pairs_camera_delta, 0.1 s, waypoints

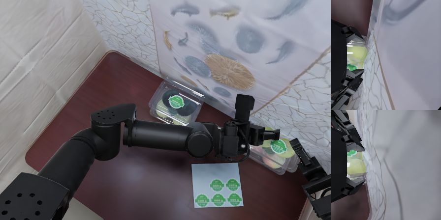R 443 125 821, -2 -61 79, 65 59 47, 85. L 340 68 841, 76 -8 64, 65 17 -74, 85. Camera 980, 0 -34 -94

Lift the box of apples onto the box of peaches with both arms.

R: position x=+10 y=+1 z=-16 rotation rx=-0.4 ry=+0.3 rz=+0.1 grip=+1 | L: position x=-11 y=-10 z=-10 rotation rx=-0.1 ry=-0.3 rz=-0.4 grip=+1
